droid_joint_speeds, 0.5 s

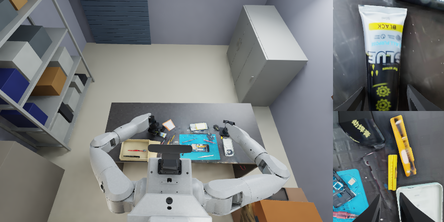R joints -44 -68 68 88 -117 -48 -40, 553 -467 58, 17 -2 -99, -15 -99 -1, 23. L joints 59 38 -86 -77 -2 17 65, 592 112 16, -8 -20 -98, -94 35 1, 51. Camera -118 12 1424, 55 1 -83, 1 -100 0

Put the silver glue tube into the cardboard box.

[0.00, 0.00, 0.00, 0.00, 0.00, 0.00, 0.00, 0.74, 0.00, -0.01, 0.00, 0.02, 0.00, -0.01, 0.00, 0.79]
